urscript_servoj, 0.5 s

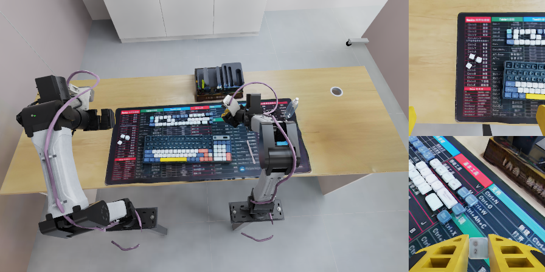R joints -2 104 53 3 -37 -40, 426 -166 71, 55 58 -60, 76 -64 9, 16. L joints 13 76 99 -83 5 11, 272 298 321, 49 3 -87, 2 -100 -2, 94. Camera -123 -48 936, 45 -1 -89, -6 -100 -1
servoj([-0.0345, 1.8196, 0.9252, 0.0516, -0.6387, -0.6946]) # right
rq_move(213) # right
servoj([0.2348, 1.3280, 1.7208, -1.4536, 0.0893, 0.1977]) # left
rq_move(0) # left

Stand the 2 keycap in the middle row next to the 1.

servoj([0.1961, 1.7814, 0.8748, 0.3099, -0.3562, -0.3133]) # right
rq_move(224) # right
